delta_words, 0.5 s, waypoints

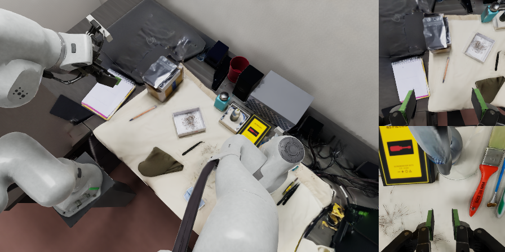R 266 890 168, 3 99 12, 73 6 -68, 31. L -247 603 388, 30 90 32, 72 1 -70, 87. Camera 987, 0 94 33, 100 0 0

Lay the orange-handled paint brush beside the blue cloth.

R right 39 down 4 near 51 tipnear 8 cw 12 tipleft 5 open 1
